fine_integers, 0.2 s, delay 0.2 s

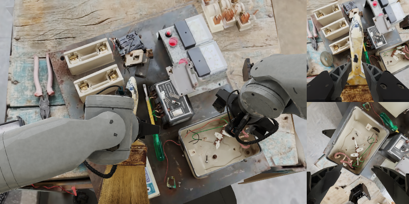R 268 -287 112, 0 6 -100, 85 53 3, 78. L 324 -24 174, 17 -13 -98, -41 -91 5, 28. Camera 149 -19 946, 27 -10 -96, -35 -94 0
26808,-28653,11166,-15026,-27275,-753,7821,32439,-2405,17428,29731,-6252,3010,2781

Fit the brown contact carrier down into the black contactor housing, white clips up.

26027,-27428,11009,-14542,-27615,-523,7858,32425,-2392,17421,29734,-6254,3013,0
